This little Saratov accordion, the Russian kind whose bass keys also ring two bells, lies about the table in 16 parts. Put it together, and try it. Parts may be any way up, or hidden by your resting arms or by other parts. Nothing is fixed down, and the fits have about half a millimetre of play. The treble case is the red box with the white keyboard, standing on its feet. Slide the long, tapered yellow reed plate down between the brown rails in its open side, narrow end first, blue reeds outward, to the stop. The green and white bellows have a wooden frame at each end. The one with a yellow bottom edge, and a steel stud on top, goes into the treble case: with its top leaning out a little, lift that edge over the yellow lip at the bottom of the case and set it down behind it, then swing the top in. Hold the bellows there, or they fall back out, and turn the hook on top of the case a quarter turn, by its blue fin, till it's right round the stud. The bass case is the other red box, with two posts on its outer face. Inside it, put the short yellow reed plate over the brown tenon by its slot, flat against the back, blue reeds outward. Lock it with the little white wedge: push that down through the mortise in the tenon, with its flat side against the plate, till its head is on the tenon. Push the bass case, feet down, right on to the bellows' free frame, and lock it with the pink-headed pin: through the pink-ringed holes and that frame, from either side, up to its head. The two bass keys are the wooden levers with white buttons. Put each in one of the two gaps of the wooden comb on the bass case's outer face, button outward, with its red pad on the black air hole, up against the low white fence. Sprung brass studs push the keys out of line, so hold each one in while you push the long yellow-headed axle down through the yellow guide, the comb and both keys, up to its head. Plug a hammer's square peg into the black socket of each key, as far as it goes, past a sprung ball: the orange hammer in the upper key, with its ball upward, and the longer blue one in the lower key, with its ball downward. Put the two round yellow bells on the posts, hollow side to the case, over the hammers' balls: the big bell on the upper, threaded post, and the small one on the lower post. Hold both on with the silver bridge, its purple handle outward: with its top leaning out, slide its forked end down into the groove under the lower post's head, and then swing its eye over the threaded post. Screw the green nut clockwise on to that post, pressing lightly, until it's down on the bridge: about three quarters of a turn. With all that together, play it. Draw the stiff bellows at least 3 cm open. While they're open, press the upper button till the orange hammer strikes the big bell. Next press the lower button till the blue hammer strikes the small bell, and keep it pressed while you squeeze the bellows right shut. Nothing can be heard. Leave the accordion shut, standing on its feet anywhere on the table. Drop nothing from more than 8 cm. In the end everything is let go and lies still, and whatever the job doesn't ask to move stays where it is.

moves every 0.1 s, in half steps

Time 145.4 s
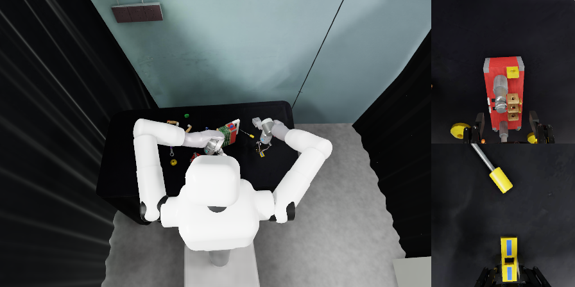C561 R568819412500600500594500534022e599704356 L484801389482598509454500411070e430694368

L500472502488498473500
L502470502486498473500
L502486502491498483500
L498504502498498492500
